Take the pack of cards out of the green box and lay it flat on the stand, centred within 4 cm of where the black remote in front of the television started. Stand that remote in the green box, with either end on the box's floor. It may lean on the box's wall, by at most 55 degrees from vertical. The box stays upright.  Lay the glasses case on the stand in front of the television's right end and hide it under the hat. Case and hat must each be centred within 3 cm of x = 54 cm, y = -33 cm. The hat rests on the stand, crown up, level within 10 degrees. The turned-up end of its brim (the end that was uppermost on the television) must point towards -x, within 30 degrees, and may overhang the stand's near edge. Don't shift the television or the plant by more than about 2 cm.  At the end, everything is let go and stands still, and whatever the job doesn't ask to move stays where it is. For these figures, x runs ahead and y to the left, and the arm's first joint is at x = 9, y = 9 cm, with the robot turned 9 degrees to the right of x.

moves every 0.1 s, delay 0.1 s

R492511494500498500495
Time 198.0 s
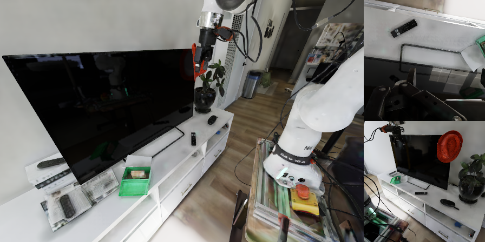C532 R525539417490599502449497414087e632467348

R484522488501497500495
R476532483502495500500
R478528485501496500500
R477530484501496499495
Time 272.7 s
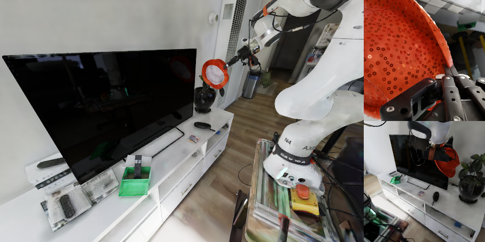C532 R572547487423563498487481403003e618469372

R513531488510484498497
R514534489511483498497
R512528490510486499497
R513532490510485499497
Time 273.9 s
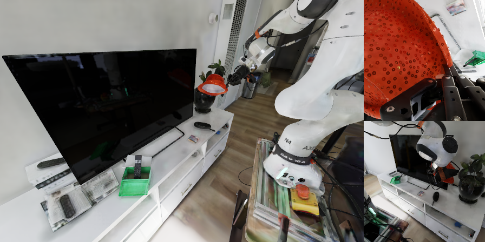C532 R581578483430570486533513406003e621473386

R512533492511486497497
R514536492512484497497
R512530492510486497497
R513534492511485497497
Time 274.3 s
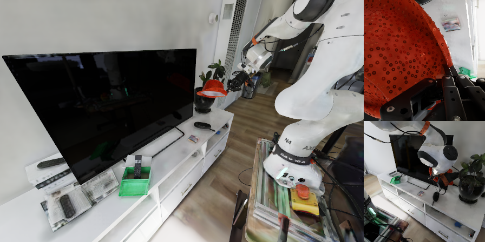C532 R584588483434574484547523415003e622476391

R513537492513484497497
R511530493511487498497
R510534492511486498497
R509534493510486497497
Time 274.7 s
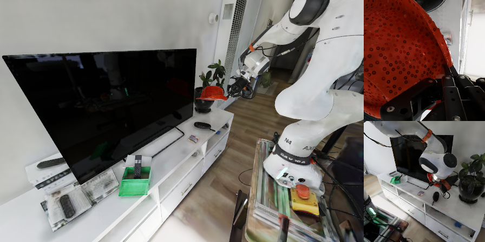C532 R586600482439577483560531427003e625479395

R509533494511486498497e559515508
R508531496511487499497e561517508
R506527498510488500497e556519508
R503523499508491501497
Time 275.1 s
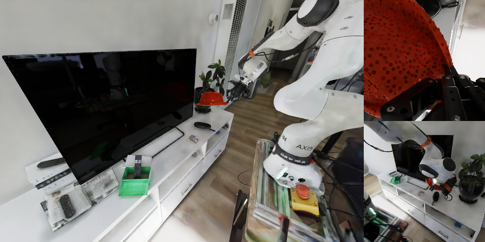C532 R588610481445581483571535439003e635482399

R500519498505493501497
R499516496504495500498
R499512495503495500498e521510502
R501510494502496499498e522510501
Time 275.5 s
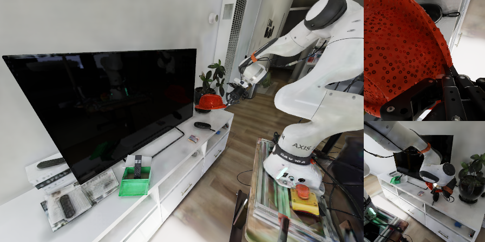C532 R588614483444582484574539445003e644487401

R502510494502496499498
R503512493
R502510493500499499498
R501506492e515507498
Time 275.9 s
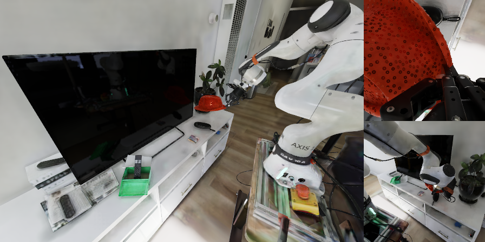C532 R588618483445582484576541450003e650490402

R501503492e513504497
R502501492
R502502491
R502503491
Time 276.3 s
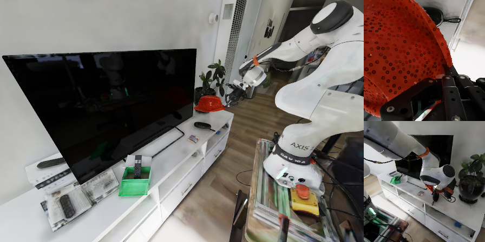C532 R588618483445582485576542450003e652492402

R501502491
R501501493
R501500496
R502500498
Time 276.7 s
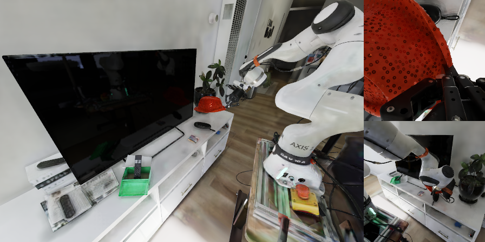C532 R588618481445582484576541449003e653492402

R503499499
R502499500
R502499500
hold
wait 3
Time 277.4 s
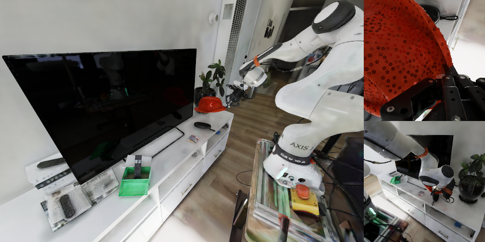C532 R589618481446583484576540449003e653491402

hold
hold
hold
R498515502503496502498
R495530503507492504498
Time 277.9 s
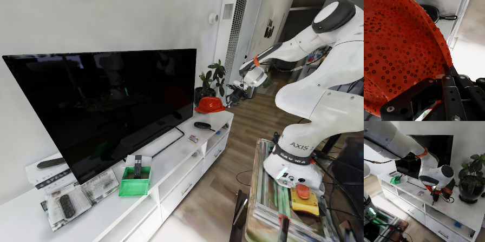C532 R589618481446583484577540450003e653492402

R493542505509490506498e536545519
R490552507510489509498
R487556509510489511498
R487553511510490512498
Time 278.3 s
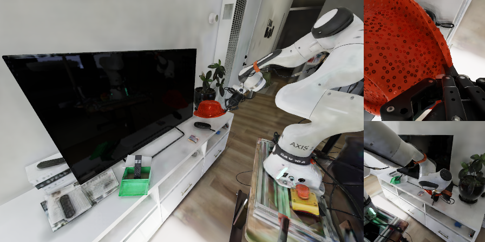C532 R588628481448584485581543461003e659499405

R487553514509491512498e545582518
R487553516507493511498e537581516
R488544515505496509498
R487545514503499508498
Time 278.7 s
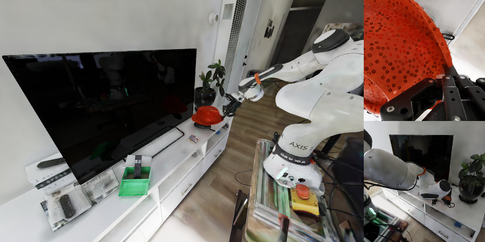C532 R586643482444582486582552474003e670517409

R487545512502500506498e512561513
R489537510502499504498e510552509
R489537509501500503498
R489536508
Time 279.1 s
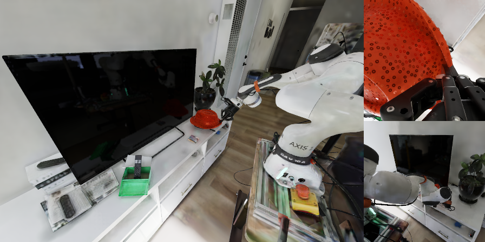C532 R584652483441580487580555476003e674529411

R492531507e505544505
R492531506e505544503
R492530505
R492527504498501503498
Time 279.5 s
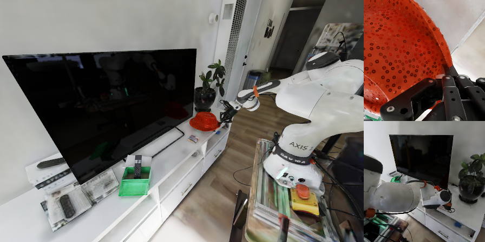C532 R584658484442581488580555477003e675536412

R493522502498501503498
R495521501e506537497
R495520499e506537496
R494520498497500502498
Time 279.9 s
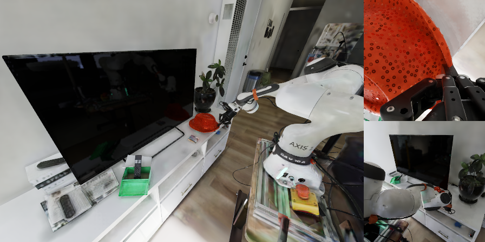C532 R583662485442580489580555477003e676542412

R493518499497501503498
R493518499497501503498
R493515499497500502498e503529497
R494513498497500502498e502525497
